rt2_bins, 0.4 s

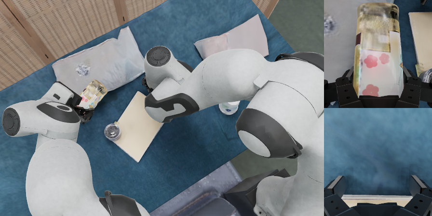R 528 -113 19, -1 0 -100, -91 -41 1, 85. L 609 147 123, 18 -46 -87, -93 -36 0, 54. Camera 193 91 1124, 25 -16 -95, -54 -84 0

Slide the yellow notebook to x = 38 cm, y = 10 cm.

0 128 128 122 128 128 128 0 128 128 128 128 128 128 165
